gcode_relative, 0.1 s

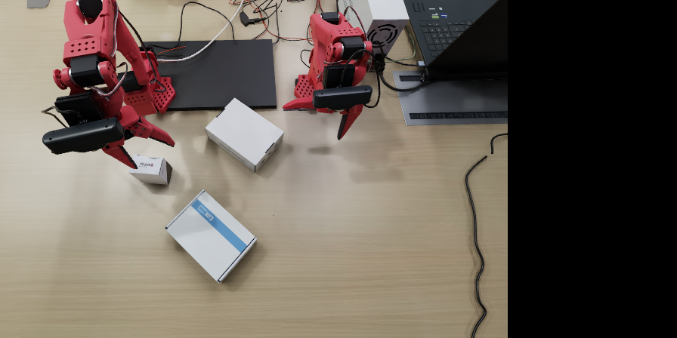R 174 -152 104, 36 6 -93, 51 -85 14, 64. L 113 189 57, 47 3 -88, 4 100 6, 116. Camera 348 26 514, -34 2 -94, 4 100 1

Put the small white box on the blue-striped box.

T1 G91 G1 X1.5 Y-3.5 Z-1.2 A-3.7 B0.1 C8.8 S64.2
